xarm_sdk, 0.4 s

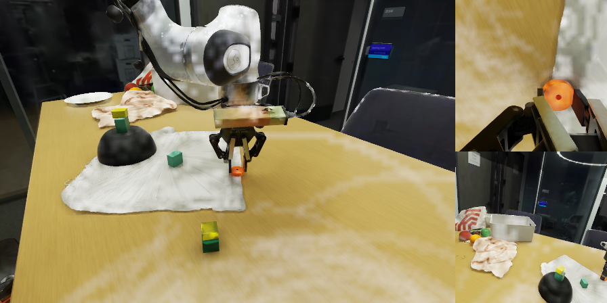R 593 -45 21, -1 1 -100, -68 73 1, 35. Camera 161 -338 334, 71 53 -46, 59 -80 -1
arm.set_servo_cartesian([592.6, -44.7, 21.2, 179.5, 0.1, -137.2])
arm.set_gripper_position(336)

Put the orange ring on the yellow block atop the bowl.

arm.set_servo_cartesian([590.9, -46.9, 21.1, 180.0, -0.3, -136.8])
arm.set_gripper_position(3)
